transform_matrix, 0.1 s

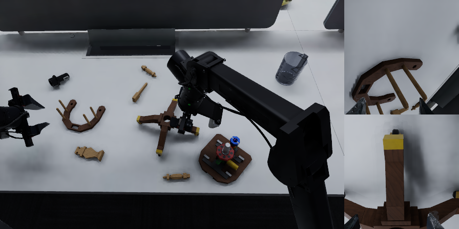R 393 -8 84, 7 22 -97, -96 27 -1, 64. L 411 417 83, 53 -24 -81, 84 28 47, 48. Camera 4 4 707, 54 2 -84, -1 -100 -3
right matrix: -0.258 -0.963 0.074 0.393 -0.938 0.268 0.218 -0.008 -0.230 -0.013 -0.973 0.084; gripper: 0.064
left matrix: -0.119 0.837 0.535 0.411 0.929 0.284 -0.237 0.417 -0.351 0.468 -0.811 0.083; gripper: 0.048

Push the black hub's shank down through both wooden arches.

right matrix: -0.258 -0.963 0.074 0.393 -0.938 0.269 0.219 -0.008 -0.231 -0.013 -0.973 0.084; gripper: 0.065
left matrix: -0.195 0.696 0.691 0.483 0.919 0.376 -0.119 0.441 -0.343 0.612 -0.713 0.077; gripper: 0.050
